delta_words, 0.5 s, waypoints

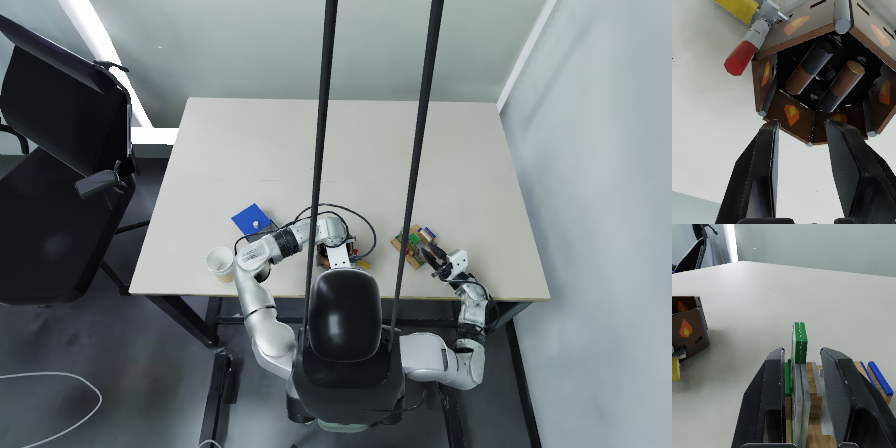R 261 926 477, -59 2 81, 81 1 59, 18. L 22 917 490, 14 93 33, -97 19 -14, 26. Camera 1019, 1 86 51, 100 -2 0

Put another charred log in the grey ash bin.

R right 0 tipaway 0 close 1 L right 8 down 6 near 2 tipaway 2 cw 5 tipleft 3 close 1
